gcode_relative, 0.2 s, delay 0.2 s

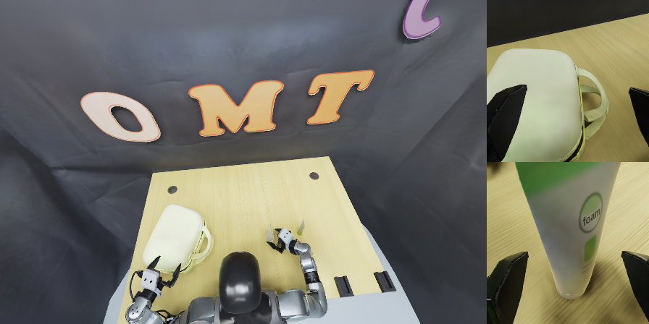R 300 -143 77, 58 69 -42, 76 -65 -2, 71. L 160 282 273, 91 -34 -25, -36 -93 -5, 82. Camera -62 -11 1094, 64 -1 -77, -6 -100 -3

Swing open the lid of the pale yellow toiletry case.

T1 G91 G1 X-12.8 Y-11.8 Z26.2 A-7.9 B-8.1 C0.6 S71.2
T2 G91 G1 X24.3 Y-18.4 Z18.5 A10.0 B-6.2 C-4.4 S55.1
